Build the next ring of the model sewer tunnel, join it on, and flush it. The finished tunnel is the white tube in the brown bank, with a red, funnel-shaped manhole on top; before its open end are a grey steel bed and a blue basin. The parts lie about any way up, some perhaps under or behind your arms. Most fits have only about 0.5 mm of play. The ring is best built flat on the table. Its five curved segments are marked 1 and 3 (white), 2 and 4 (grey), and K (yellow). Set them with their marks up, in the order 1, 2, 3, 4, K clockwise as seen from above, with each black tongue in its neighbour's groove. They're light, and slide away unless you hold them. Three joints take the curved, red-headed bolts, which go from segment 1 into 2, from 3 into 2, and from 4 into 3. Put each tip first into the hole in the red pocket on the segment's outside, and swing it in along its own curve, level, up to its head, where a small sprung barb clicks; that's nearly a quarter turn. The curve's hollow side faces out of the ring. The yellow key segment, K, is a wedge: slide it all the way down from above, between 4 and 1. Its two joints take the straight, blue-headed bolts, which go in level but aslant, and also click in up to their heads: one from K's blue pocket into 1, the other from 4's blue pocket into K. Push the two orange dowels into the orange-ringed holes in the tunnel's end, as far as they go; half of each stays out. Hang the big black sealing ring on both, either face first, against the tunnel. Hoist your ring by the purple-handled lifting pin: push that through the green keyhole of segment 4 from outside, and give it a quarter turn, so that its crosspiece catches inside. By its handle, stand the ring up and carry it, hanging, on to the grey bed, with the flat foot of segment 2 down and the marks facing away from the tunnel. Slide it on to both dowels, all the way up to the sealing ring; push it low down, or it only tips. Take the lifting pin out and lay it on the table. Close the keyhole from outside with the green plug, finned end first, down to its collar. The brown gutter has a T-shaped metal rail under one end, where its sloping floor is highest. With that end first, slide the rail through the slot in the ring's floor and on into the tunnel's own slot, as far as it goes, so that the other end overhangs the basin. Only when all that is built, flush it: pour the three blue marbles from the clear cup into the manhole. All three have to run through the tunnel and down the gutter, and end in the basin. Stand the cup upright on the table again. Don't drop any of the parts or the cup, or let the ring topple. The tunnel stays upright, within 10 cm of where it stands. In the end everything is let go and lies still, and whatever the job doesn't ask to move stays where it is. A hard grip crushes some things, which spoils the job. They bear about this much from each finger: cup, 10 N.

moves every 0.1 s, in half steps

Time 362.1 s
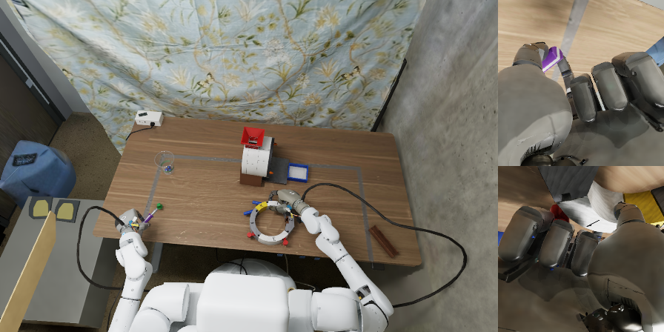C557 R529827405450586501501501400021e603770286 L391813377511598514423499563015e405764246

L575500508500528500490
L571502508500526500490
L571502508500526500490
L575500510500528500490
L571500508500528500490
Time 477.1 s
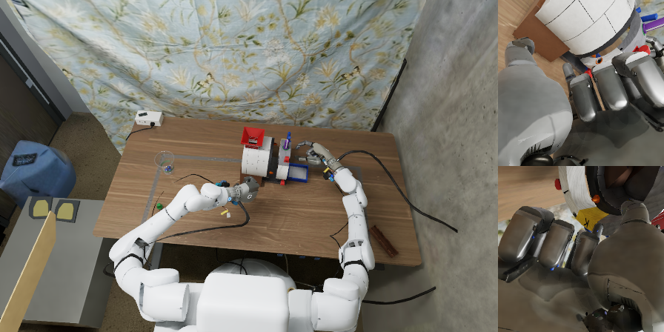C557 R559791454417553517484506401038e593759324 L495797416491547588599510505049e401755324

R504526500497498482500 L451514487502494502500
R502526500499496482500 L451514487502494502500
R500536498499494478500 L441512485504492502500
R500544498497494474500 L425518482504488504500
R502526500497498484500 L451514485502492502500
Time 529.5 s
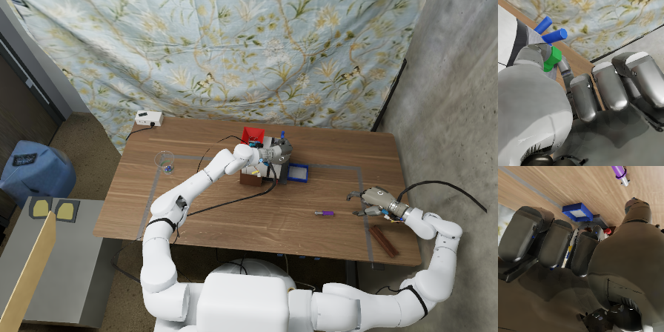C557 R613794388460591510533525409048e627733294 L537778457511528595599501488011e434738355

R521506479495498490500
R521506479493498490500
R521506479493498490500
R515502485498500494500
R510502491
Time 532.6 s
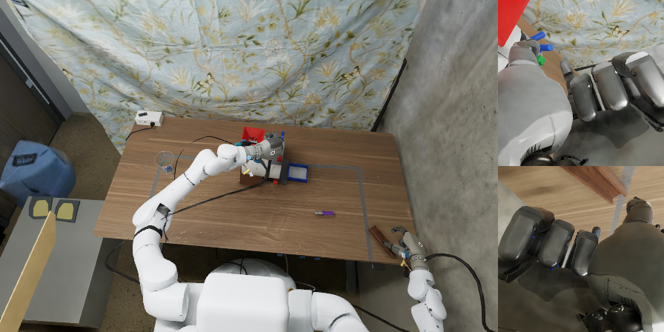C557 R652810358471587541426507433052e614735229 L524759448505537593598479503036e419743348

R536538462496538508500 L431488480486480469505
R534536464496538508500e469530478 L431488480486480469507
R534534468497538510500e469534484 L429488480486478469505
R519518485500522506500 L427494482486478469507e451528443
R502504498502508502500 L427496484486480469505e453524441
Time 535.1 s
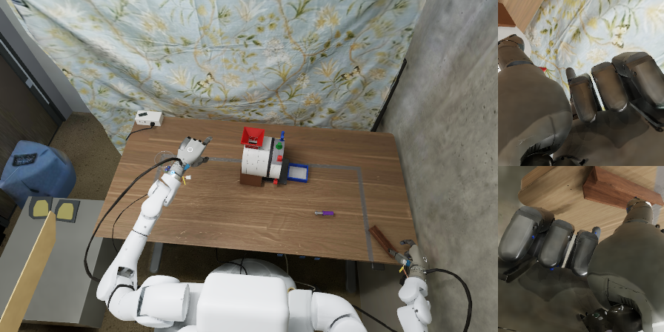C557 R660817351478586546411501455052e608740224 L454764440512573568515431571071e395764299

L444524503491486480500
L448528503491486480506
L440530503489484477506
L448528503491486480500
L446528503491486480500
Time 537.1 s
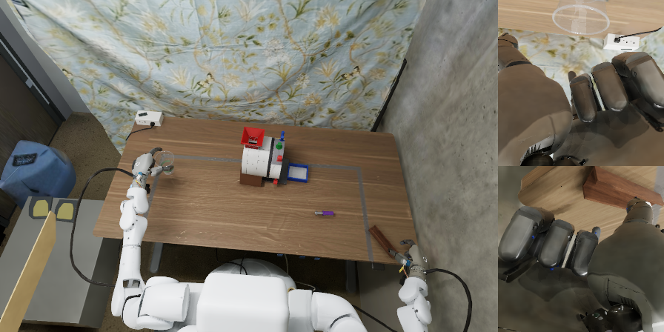C557 R660817351478586546411501455052e608740224 L405792443539575553443475578084e404772292

L450520505493486480505
L446522505491486480500
L468510504495492488500
L474506505498494492500
L476508503497494490500
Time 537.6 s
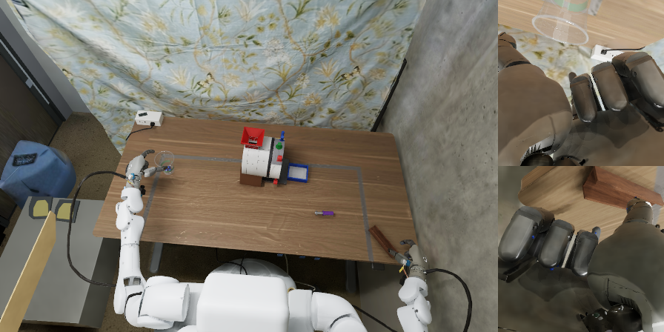C557 R660817351478586546411501455052e608740224 L396796444545573552434488574088e405773294

L472510504495492490500
L476506503496492492500
L482502503498494492500
L484502503500496492500e494494504
L482506503498496494500e492494504
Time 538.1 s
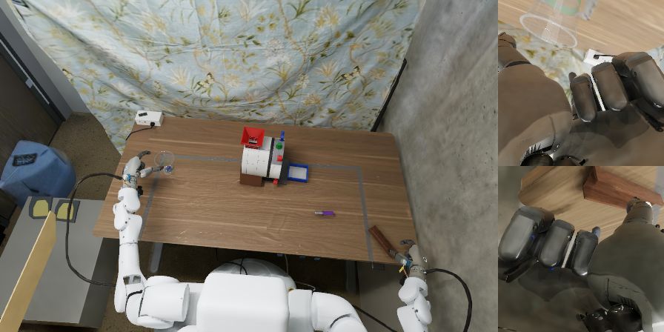C557 R660817351478586546411501455052e608740224 L391798444547571552430495571088e405773295

L482508501498496496500
L490504503
L494502502
L496498502
L498496502
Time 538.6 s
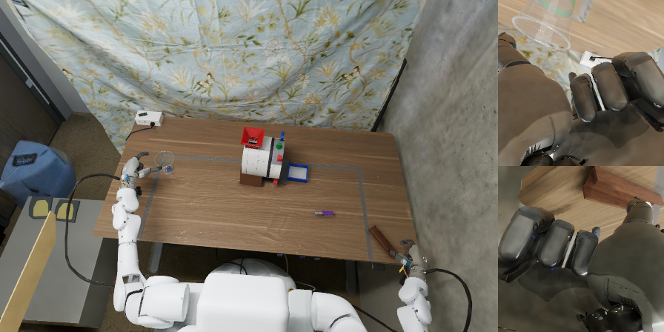C557 R660817351478586546411501455052e608740225 L390800444548571552429496570088e405772296

L498496502
hold
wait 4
R498510504
R496522506
R495534510
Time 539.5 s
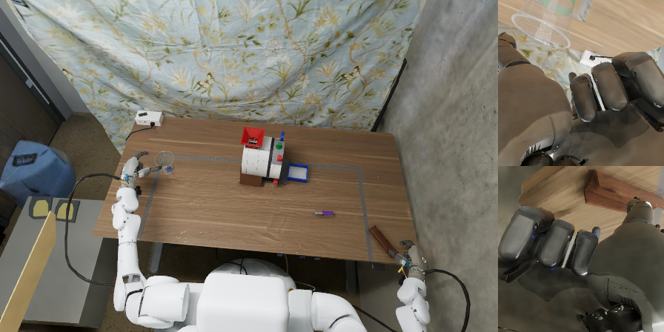C557 R660820351479586546410501456052e608742225 L389799444548571552429496570088e405772296

R493536514
R491532515
R493518510
R494514508
R496514508
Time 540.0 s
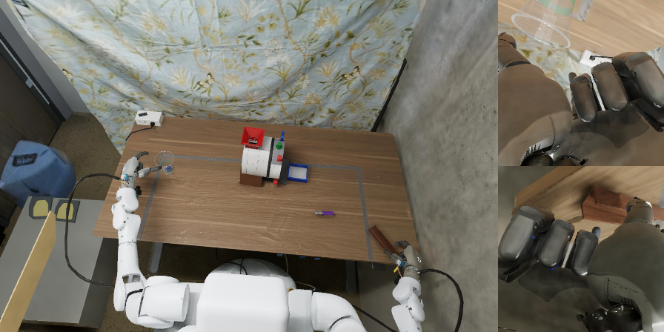C557 R659826353478586546410501456052e608745228 L389799444548571552429496570088e405772296

R496514508
R494514508
R496506506
R496508506
R496510508
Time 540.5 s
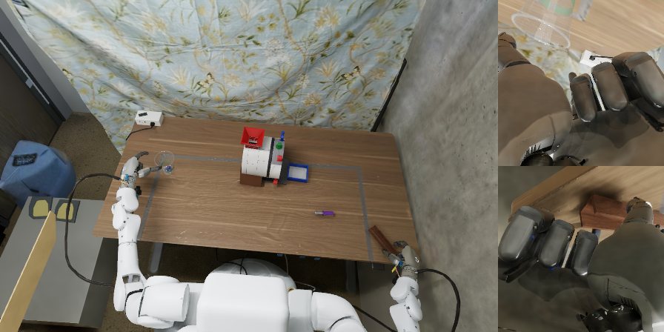C557 R658829353478586546410501456052e608746230 L389799444548571552429496570088e405772296

R496510508
R496504506
R498500504
hold
hold
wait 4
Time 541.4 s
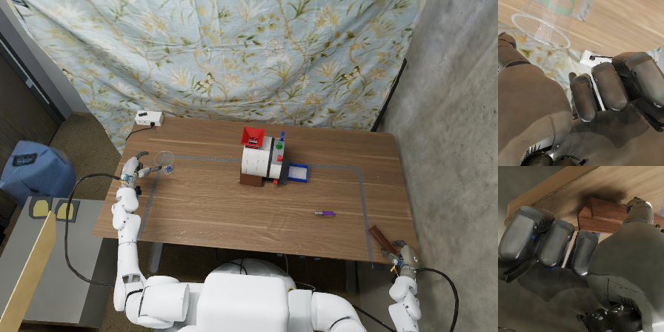C557 R658830354478586546411501455052e608747231 L389799444548571552429496570088e405772296

R500500500500498500460
R500500500500498500460
R500500498500500500473
R500500498500500500473
R500500498500500500473
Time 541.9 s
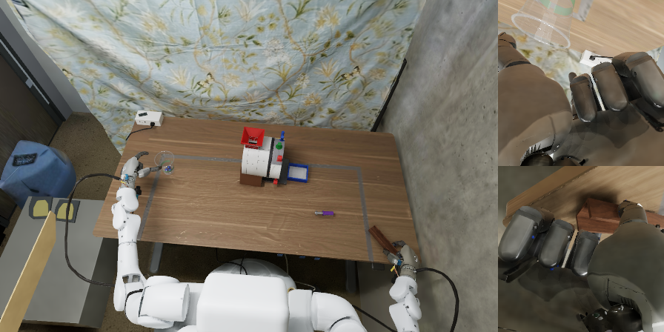C557 R658830354478586546411501455032e608747231 L389799444548571552429496570088e405772296

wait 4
R500490500
R500480500
R494464508500498500490
R489456517500496500490
R472466538500490500490
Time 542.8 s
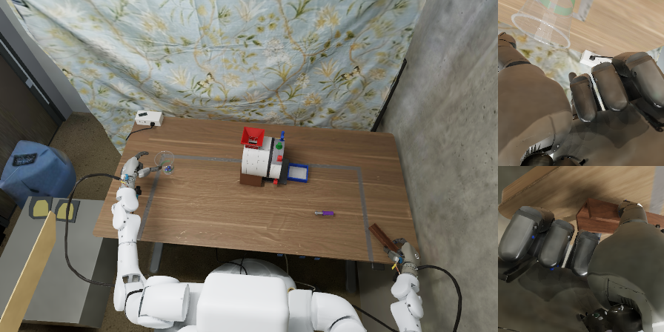C557 R656824356477586545412501453032e609745230 L389799444548571552429496570088e405772296

R459478554502486500490
R459486554502488500490
R455490559500486500490
R453492563500484500490
R452490567502484500490
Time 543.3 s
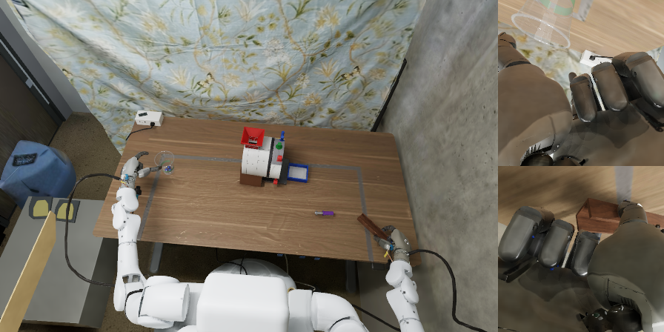C557 R646822369472586542418501443032e613745236 L389799444548571552429496570088e405772296

R452492565502486500490
R452492565500484500490
R451492563500484500490
R454490565502484500490
R452492565502484500490
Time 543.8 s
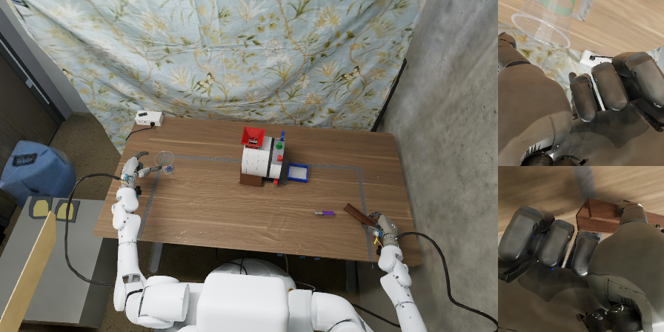C557 R634821383467586538426501433032e617746247 L389799444548571552429496570088e405772296

R454492565500486500490
R452490565500486500490
R452490567502484500490
R454490565502484500490
R454490565502484500490
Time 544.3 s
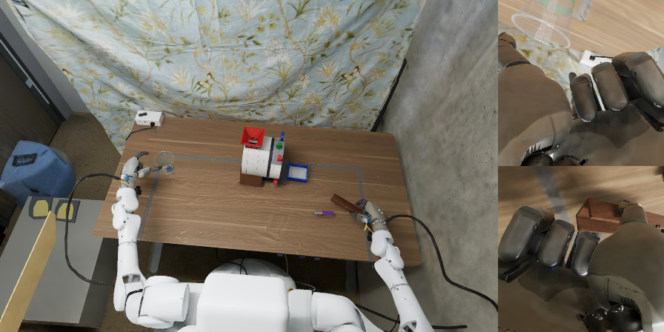C557 R622820397462586533435501424032e620748259 L389799444548571552429496570088e405772296

R454488567502486500490
R454488565502486500490
R454488567502484498490
R454488567502484498490
R456486567502486500490
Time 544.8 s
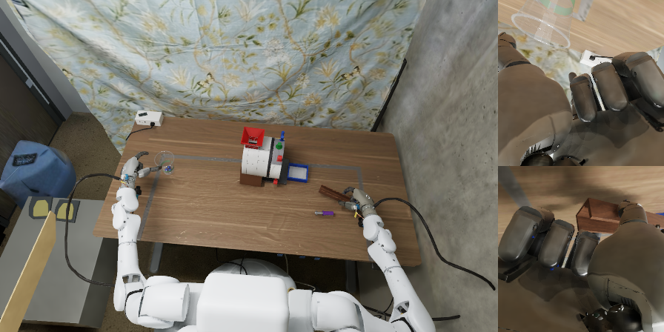C557 R611819411458586528446501416032e620751273 L389799444548571552429496570088e405772296

R454484567502486500490
R454484569502486500490
R452484569502484500490
R454484569502484502490
R452484569502486502490
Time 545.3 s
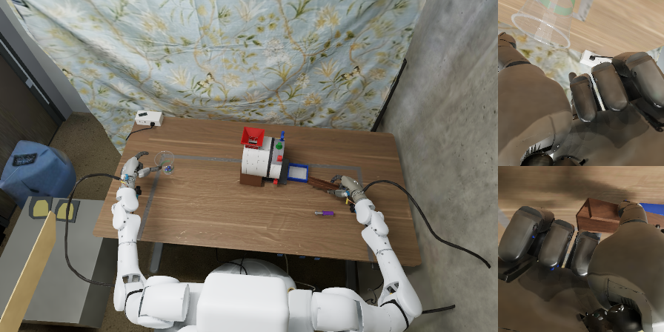C557 R600818425455587522457501410032e617755288 L389799444548571552429496570088e405772296

R454486569502486500490
R452484569502486500490
R452484569502486502490
R452482567502486502490
R450486565502486500490
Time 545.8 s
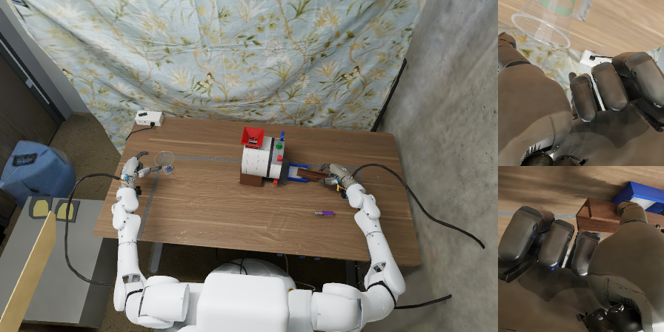C557 R588817440453587516469501405032e610757304 L389799444548571552429496570088e405772296

R451488561502488500490
R459490548502492502490
R466494534502494502490
R469500524
R471502520
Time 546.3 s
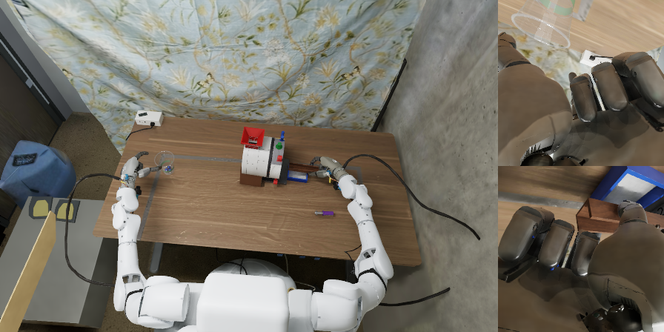C557 R579817448452586514475502403032e604757314 L389799444548571552429496570088e405772296

R479500515
R485502511
R488502507
R486504505
R486502505
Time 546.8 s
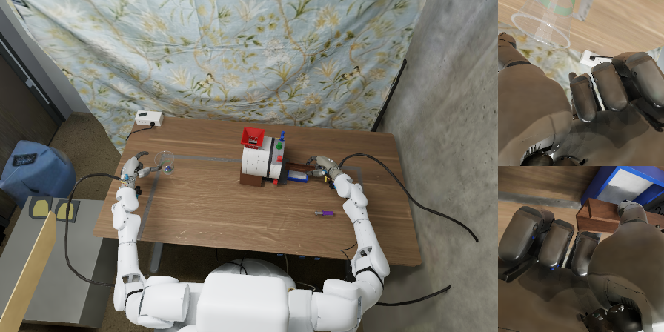C557 R575818450451586514475502403032e602758316 L389799444548571552429496570088e405772296

R484504505
R484504505
R490502503
R496498502
R500498502
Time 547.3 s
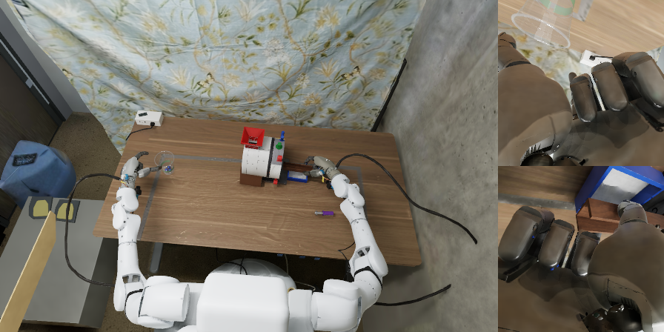C557 R573819450451586514475502403032e601759316 L389799444548571552429496570088e405772296

R500498502
R502498502
hold
R500498502
R498500502500498500490
R496500504
R492498506
R490498505
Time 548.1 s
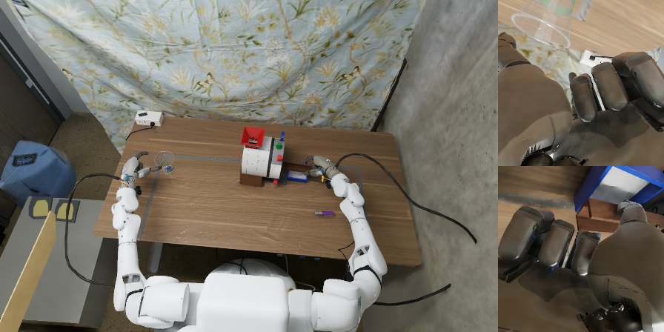C557 R572819451451586514476502403032e601758317 L389799444548571552429496570088e405772296

R490498503
R492500502
R490498503
R492498502
R494498502
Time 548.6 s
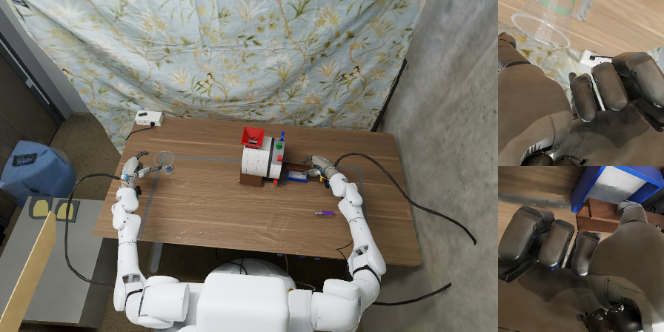C557 R570819451451586514476502403032e600759317 L389799444548571552429496570088e405772296

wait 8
R500498500
hold
R498496500
R496496500
R496498500
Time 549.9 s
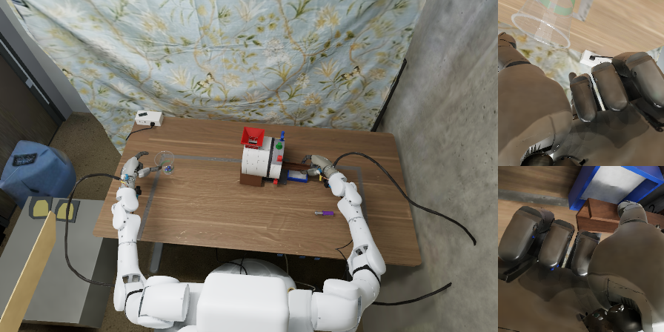C557 R570819451451586514476502403032e600759318 L389799444548571552429496570088e405772296

R496500500
R494502500
R492500500
R492500500
R492498500
